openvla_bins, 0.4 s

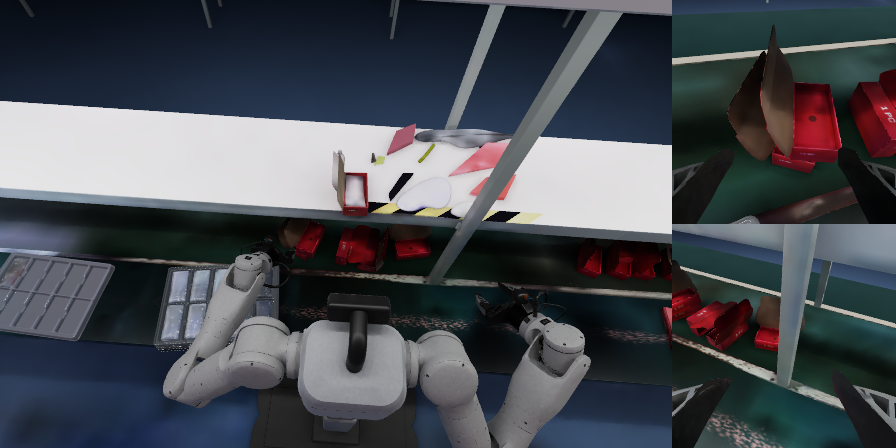R 446 192 1039, -27 -36 89, 94 -28 18, 82. L -193 79 1297, 27 -27 92, 95 25 -21, 82. Camera 1321, 2 -54 -84

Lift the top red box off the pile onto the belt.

128 128 128 128 128 128 255 177 137 141 128 121 139 255
